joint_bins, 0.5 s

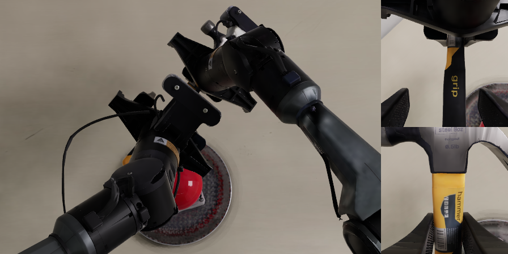R joints 24 121 -101 6 53 66, 428 -21 145, 28 27 -92, -55 -74 -38, 25. L joints -52 99 -70 44 42 -36, 345 29 205, 69 -8 -72, -52 -75 -40, 65. Camera 94 2 877, 32 -1 -95, -2 -100 0

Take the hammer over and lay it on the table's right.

113 114 147 139 126 98 0 138 83 161 112 116 133 168
